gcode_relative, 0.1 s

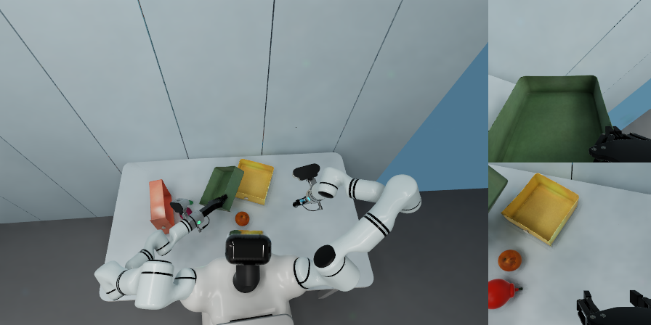R 315 -265 252, 24 4 -97, 18 -98 0, 62. L 389 61 207, 63 -74 -24, -40 -58 71, 2. Camera -153 10 1371, 52 -3 -85, -8 -100 -1

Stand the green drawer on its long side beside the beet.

T2 G91 G1 X-3.9 Y9.2 Z1.5 A-2.6 B1.3 C2.3 S0.0
